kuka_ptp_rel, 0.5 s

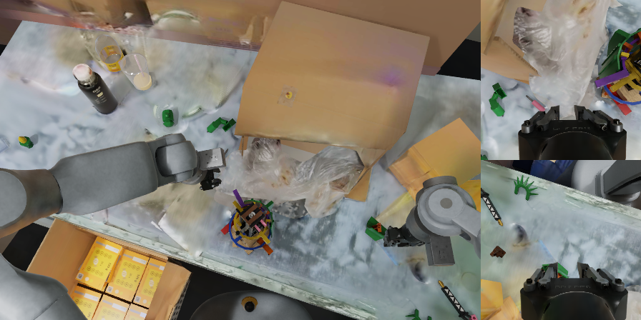R joints -89 -17 36 127 -16 46 -63, 261 -353 188, -9 -1 -100, 4 100 -1, 32. L joints -52 -58 114 -105 -77 28 18, 468 82 164, 17 -28 -94, -98 -11 -14, 25. Camera 151 36 1158, 34 -1 -94, -4 -100 0

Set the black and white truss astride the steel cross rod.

R: PTP_REL {A1 -4.20, A2 -19.59, A3 -13.71, A4 -3.70, A5 -25.15, A6 0.00, A7 37.05}
R: GRIP(33.9)
L: PTP_REL {A1 0.71, A2 0.18, A3 3.16, A4 -0.35, A5 -10.30, A6 -2.67, A7 -8.90}
L: GRIP(24.7)
